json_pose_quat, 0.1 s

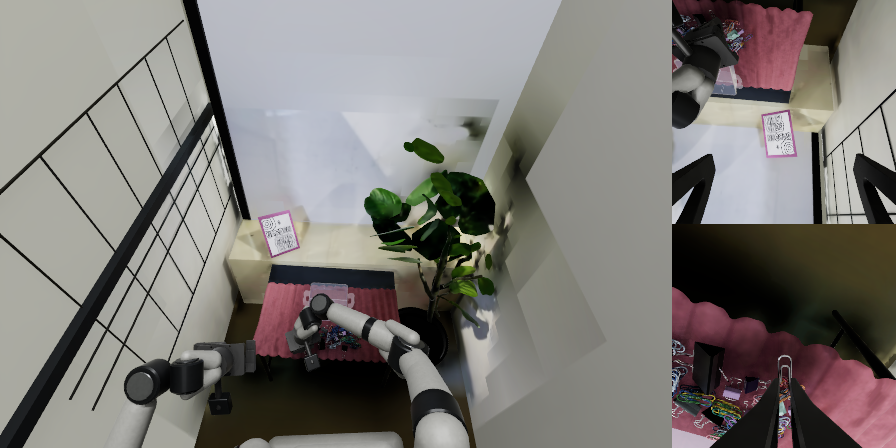R 400 100 53, -2 1 -100, -34 94 1, 7. L 275 251 361, 56 -3 -83, 0 100 -4, 89. Camera -47 22 1173, 67 -3 -74, -3 -100 1
{"right": {"position": [0.400, 0.100, 0.053], "rotation": [0.009, 0.175, -0.985, -0.004], "gripper": 0.007}, "left": {"position": [0.275, 0.251, 0.361], "rotation": [0.290, -0.008, 0.957, -0.020], "gripper": 0.089}}

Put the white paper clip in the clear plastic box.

{"right": {"position": [0.407, 0.100, 0.068], "rotation": [0.000, 0.176, -0.984, 0.001], "gripper": 0.003}}
